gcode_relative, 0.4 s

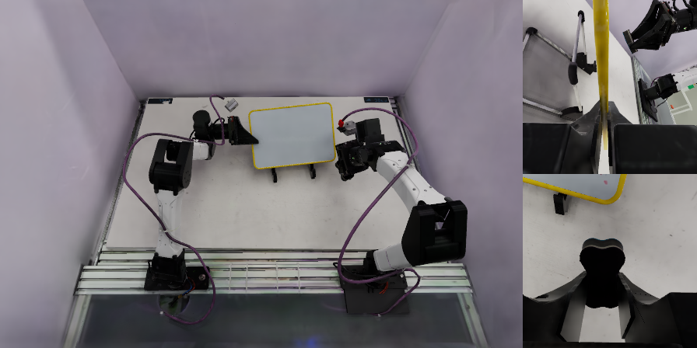R 328 -244 126, 50 20 -84, 33 -94 -2, 30. L 449 59 133, 4 -100 2, -62 -1 79, 5. Camera -185 23 952, 51 1 -86, 0 -100 -2

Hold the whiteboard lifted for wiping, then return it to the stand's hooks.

T1 G91 G1 X-33.8 Y4.8 Z-32.6 A-1.3 B5.0 C-0.5 S22.8
T2 G91 G1 X-0.3 Y-0.5 Z0.4 A0.0 B0.0 C0.0 S0.1
